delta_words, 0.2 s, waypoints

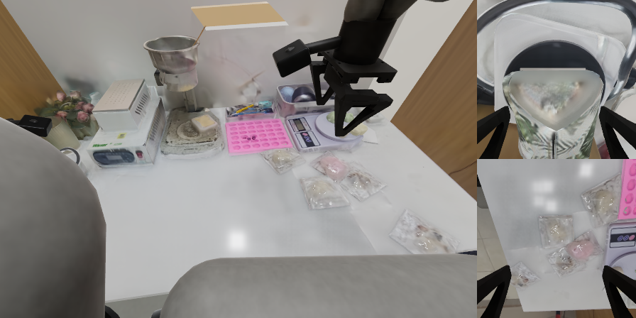R 158 185 285, 0 100 0, -4 0 100, 89. L -496 326 291, 0 100 0, 34 0 -94, 89. Base. Camera 427, 0 72 69, 100 0 0

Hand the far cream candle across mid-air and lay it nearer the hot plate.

R left 1 down 1 away 1 ccw 1 close 1 L tipaway 0 open 1
